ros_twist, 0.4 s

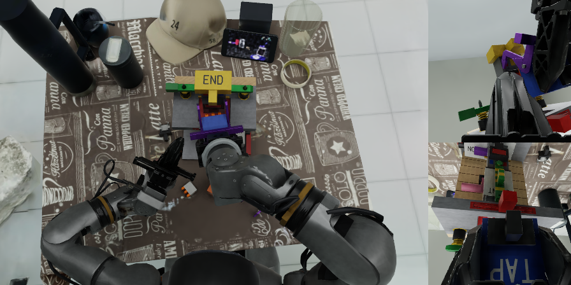R 278 11 283, 57 12 -82, -19 98 1, 44. L 268 78 288, 55 -46 70, -38 -88 -27, 0. Camera 103 1 873, 27 2 -96, 1 -100 -2

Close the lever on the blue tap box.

right_twist: {linear: {x: -0.001, y: 0.001, z: 0.000}, angular: {x: 0.00, y: 0.00, z: 0.00}}
right_gripper: {position: 0.000}
left_twist: {linear: {x: -0.001, y: 0.000, z: 0.000}, angular: {x: 0.00, y: 0.00, z: -0.01}}
left_gripper: {position: 0.000}
